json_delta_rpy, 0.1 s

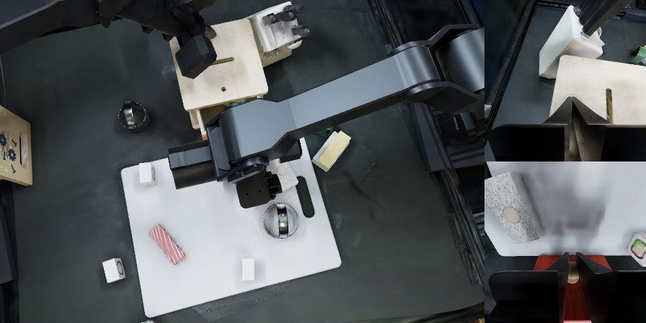R 52 -51 54, 25 -1 -97, 1 100 -1, 9. L 257 -48 123, 4 -61 -79, -99 -12 4, 0. Camera -119 -11 704, 23 -6 -97, -25 -97 0

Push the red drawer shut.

{"right": {"position": {"x": 4.9, "y": 0.0, "z": 0.2}, "grip": 0.10}, "left": {"position": {"x": -0.2, "y": 0.4, "z": -0.2}}}
